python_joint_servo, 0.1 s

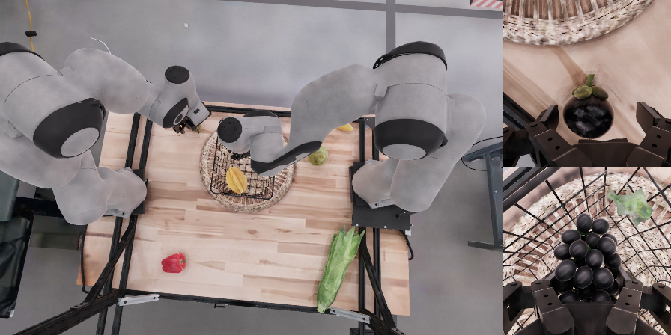R joints -25 19 11 -133 -23 145 93, 150 4 77, 12 -14 -98, -70 -71 1, 56. L joints 20 10 22 -158 -13 160 58, 258 221 52, -9 8 -99, -68 72 12, 85. Camera -143 2 1130, 20 -1 -98, -4 -100 0
right.servo_j([-0.433, 0.338, 0.192, -2.329, -0.394, 2.523, 1.617])
right.gripper.move(0.056)
left.servo_j([0.357, 0.180, 0.380, -2.755, -0.234, 2.795, 1.019])
left.gripper.move(0.085)

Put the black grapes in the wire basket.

right.servo_j([-0.393, 0.434, 0.156, -2.279, -0.454, 2.556, 1.688])
right.gripper.move(0.017)
left.servo_j([0.397, 0.277, 0.329, -2.725, -0.301, 2.866, 1.079])
